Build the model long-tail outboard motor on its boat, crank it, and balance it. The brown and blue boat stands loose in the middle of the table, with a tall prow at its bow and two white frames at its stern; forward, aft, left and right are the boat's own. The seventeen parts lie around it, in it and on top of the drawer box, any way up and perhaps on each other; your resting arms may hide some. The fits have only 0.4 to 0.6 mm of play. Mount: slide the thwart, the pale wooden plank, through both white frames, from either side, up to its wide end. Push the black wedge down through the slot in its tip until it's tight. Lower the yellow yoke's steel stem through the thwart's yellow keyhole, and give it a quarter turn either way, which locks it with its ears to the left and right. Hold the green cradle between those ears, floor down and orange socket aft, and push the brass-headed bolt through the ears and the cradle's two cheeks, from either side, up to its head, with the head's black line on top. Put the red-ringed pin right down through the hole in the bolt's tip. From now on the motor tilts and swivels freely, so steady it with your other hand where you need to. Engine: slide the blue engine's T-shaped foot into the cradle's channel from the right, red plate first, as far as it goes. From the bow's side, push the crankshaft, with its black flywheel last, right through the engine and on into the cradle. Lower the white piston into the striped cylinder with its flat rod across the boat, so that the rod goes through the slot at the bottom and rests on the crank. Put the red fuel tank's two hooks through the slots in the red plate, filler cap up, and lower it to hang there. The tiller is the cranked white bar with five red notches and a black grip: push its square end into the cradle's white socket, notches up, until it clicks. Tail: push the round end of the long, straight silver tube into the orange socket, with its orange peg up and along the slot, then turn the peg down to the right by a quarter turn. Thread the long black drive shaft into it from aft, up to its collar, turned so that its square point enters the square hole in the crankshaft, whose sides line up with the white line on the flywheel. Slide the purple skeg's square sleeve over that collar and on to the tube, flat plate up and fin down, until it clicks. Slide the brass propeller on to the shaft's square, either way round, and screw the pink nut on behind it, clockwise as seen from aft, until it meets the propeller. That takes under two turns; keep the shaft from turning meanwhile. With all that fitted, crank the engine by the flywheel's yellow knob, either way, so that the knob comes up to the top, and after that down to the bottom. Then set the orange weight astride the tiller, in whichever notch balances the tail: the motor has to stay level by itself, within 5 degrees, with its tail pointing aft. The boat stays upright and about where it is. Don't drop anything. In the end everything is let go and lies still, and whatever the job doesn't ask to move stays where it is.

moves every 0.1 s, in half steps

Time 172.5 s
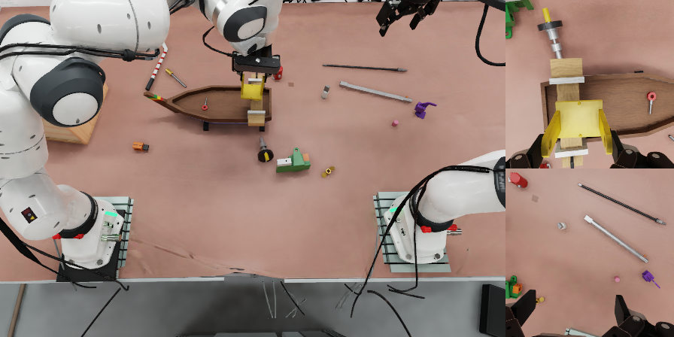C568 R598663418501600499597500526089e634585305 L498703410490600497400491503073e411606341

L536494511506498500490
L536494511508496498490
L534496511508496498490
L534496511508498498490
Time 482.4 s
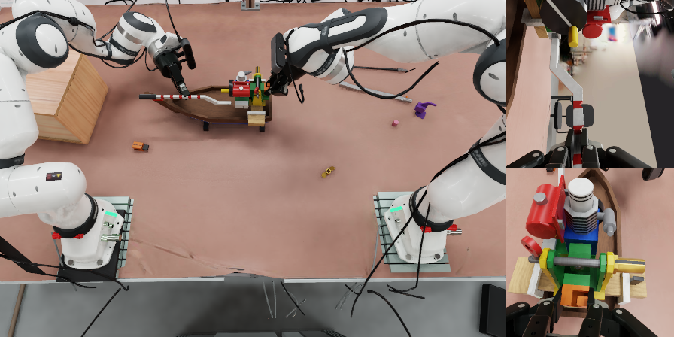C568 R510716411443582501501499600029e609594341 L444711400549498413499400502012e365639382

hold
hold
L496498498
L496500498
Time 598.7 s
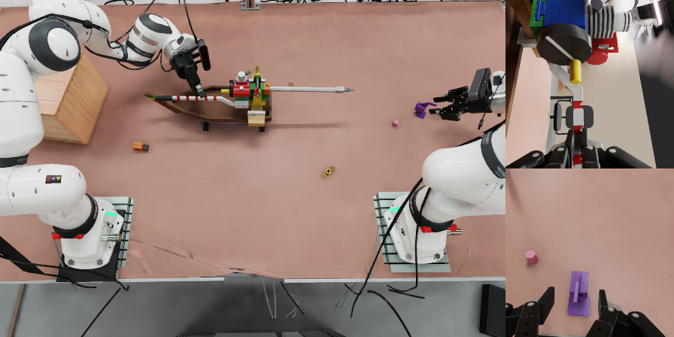C568 R663740410438570535549500587054e650595344 L458711399549498413500400502012e371642383

R482526511
R482526511
R482526511
R482526513
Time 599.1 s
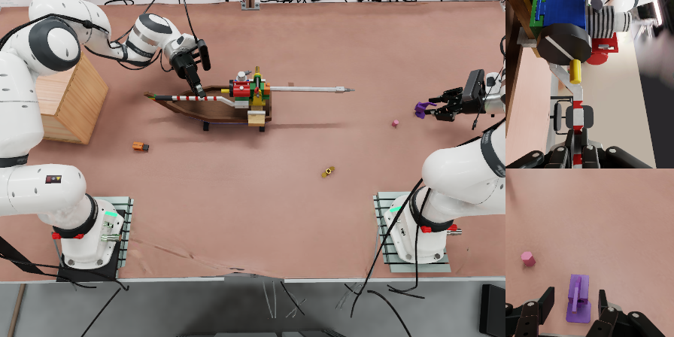C568 R661743412438570535549500587054e650596347 L458711399549498413500400502012e371642383

R486520512
R488518512e506508512
R490518512e506508510
R492516512
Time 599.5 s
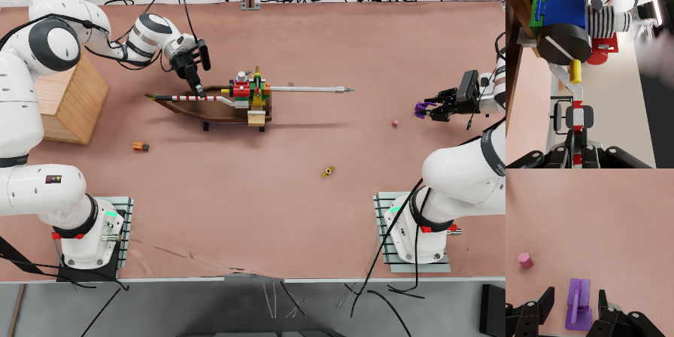C568 R658746413438570534548500588054e650597348 L458711399549498413500400502012e371642383

R494516510
R494516510
R498514510
R500512508
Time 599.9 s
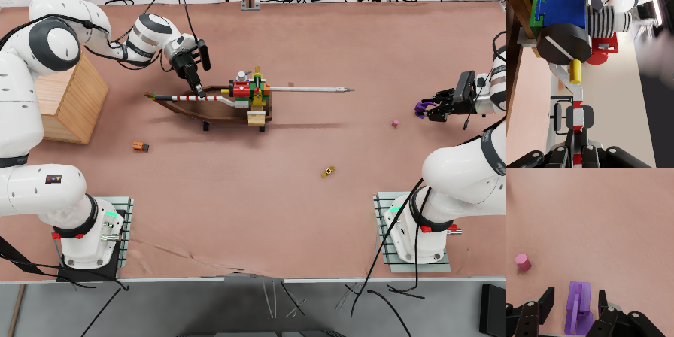C568 R656747413438570534548500588054e651598349 L458711399548498413501400502012e371642383

R502508508
R504506508
R504504508
R504504508
R504504508
R504504506
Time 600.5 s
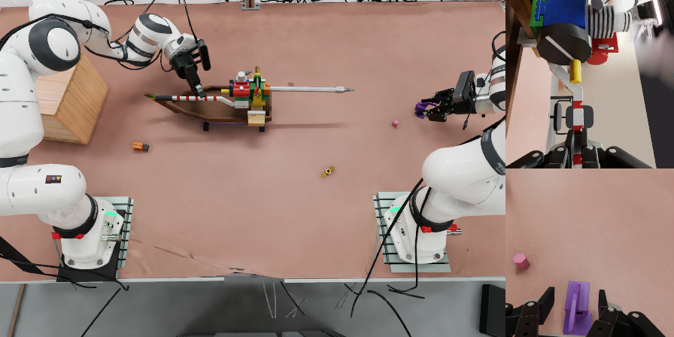C568 R656747413438570534548500588054e651598350 L458711399548498413501400502012e371642383

R502504504
hold
hold
hold
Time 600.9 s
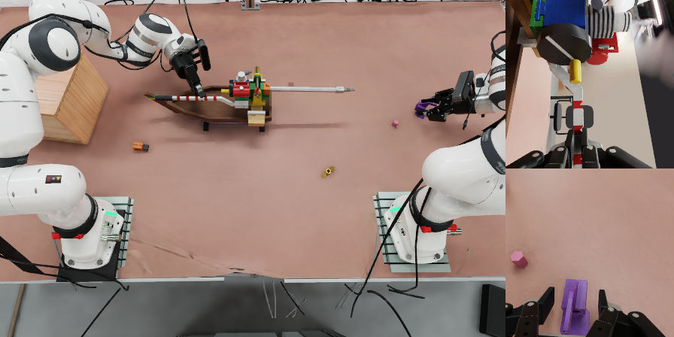C568 R657748414438571534548500588054e651599351 L458711399548498413501400502012e371642383

R498496500
R498496500
R498496500
R498496500
R498496500
R498496500
R498496500500500500460
R498496500500500500460
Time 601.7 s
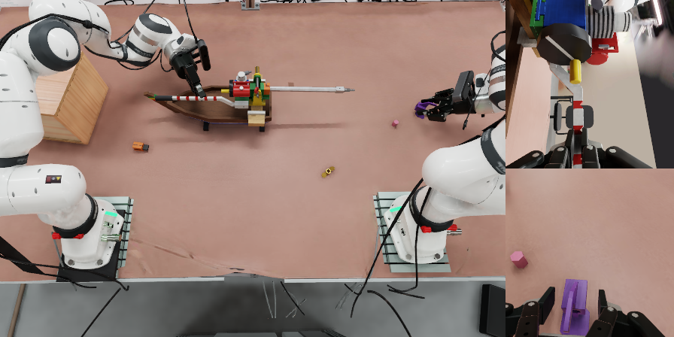C568 R657748414438571534548500588053e651599351 L458711399548498413501400502012e371642383

R498496500500500500460
R498496500500500500462
R498496500500500500475
R498496500500500500475
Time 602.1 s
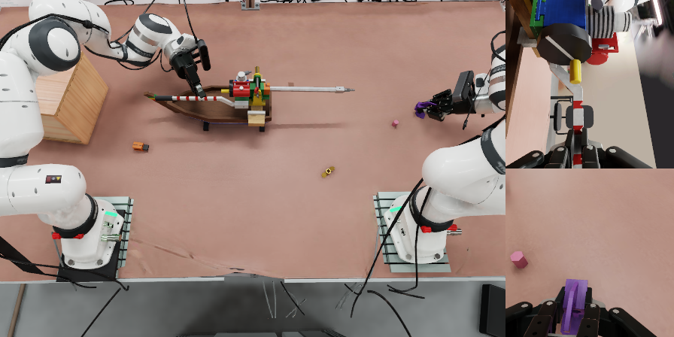C568 R657748414438571534548500588025e651599351 L458711399548498413501400502012e371642383

R498496500500500500475
R498496500
R500496500
R500496500
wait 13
R498492498
R500482498
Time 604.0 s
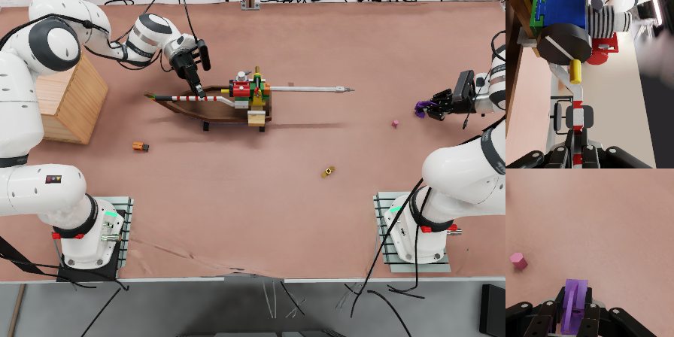C568 R657748414438570534548500588025e651598350 L458711399548498413501400502012e371642383

R500464498
R500450498
R500442496496498492490
R502440494492498486490
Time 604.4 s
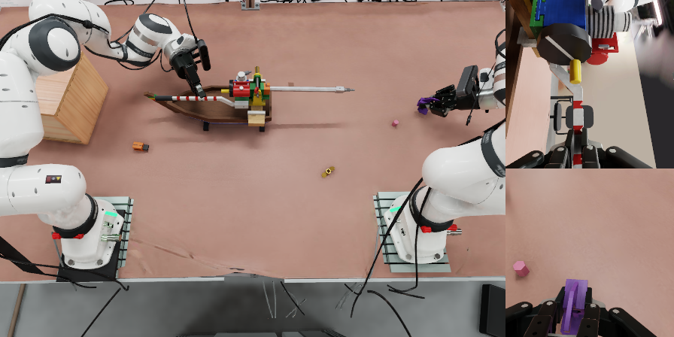C568 R657743415438570534549500587025e650596347 L458711399548498413501400502012e371642383

R504450494485498473490
R506460494479498461490
R508472498478498453490
R506480500476498451490
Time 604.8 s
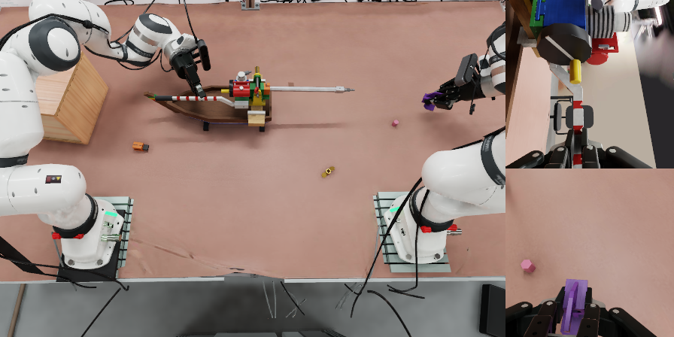C568 R658736415451583525548502587025e643590337 L458711399548498413501400502012e371642383

R506490502476498449490
R510496502476498449490
R512502506478498449490
R512504508478498449490
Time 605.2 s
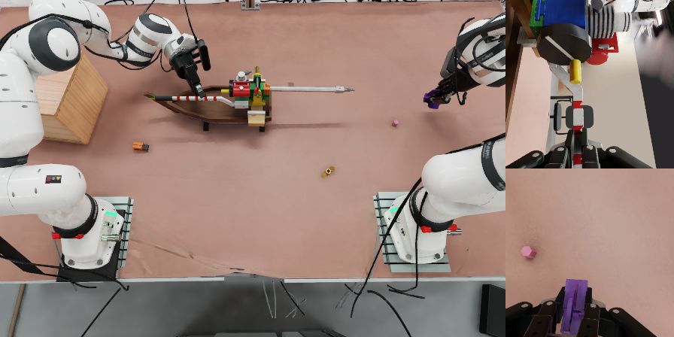C568 R659735414474596511549503587025e639588332 L458711399548498413501400502012e371642383

R512506510480498451490
R512506512480498451490
R512506512480498453490
R511506516480498453490
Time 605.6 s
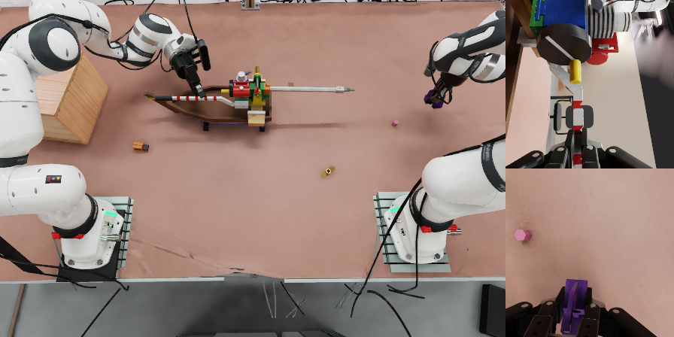C568 R660736414499600499549501587025e637588333 L458711399548498413501400502012e371642383

R511508520478496453490
R513510522476496453490
R515516527472496453490
R515524531472496453490
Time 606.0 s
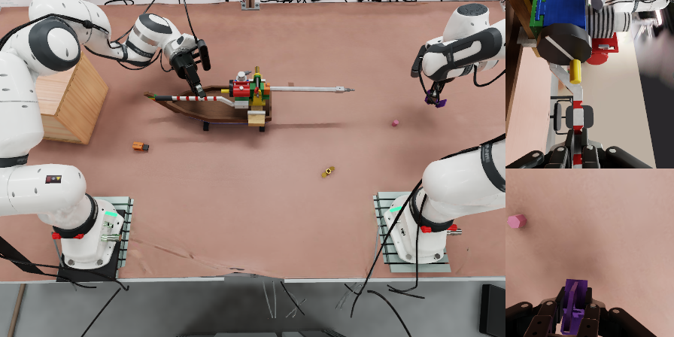C568 R661734413520597489549500587025e635589334 L458711399548498413501400502012e371642383

R517530533470496451490
R517534535470496451490
R517538535472496451490
R515540537474496453490
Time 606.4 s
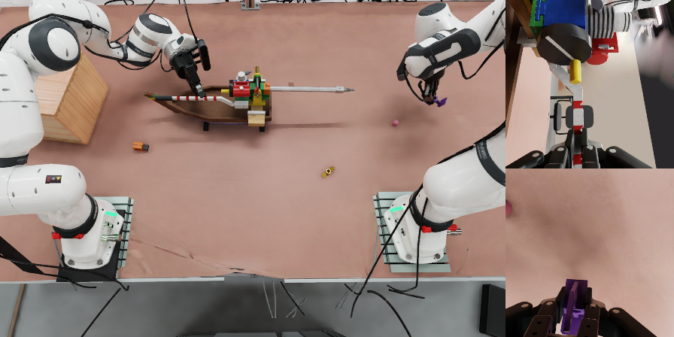C568 R662736413541588476550500587025e631593345 L458711399548498413501400502012e371642383

R515544535475496459490
R513548532479496463490
R513552530483496471490
R511554528487496478490
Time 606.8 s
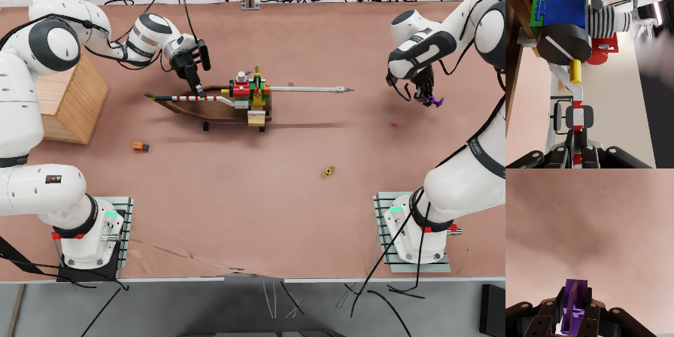C568 R663740415556577468550500587025e626599357 L458711399548498413501400502012e371642383

R511554524490496486490
R509550522492494490490
R509542520494494492490
R507536520496494494490e501532538
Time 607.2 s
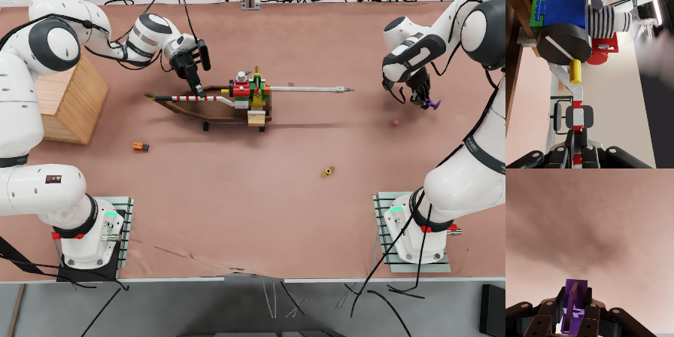C568 R664746415559573465550501586025e625604363 L458711399548498413501400502012e371642383

R505534520498494496490e503530534
R503534520498494496490
R505534518
R505536518
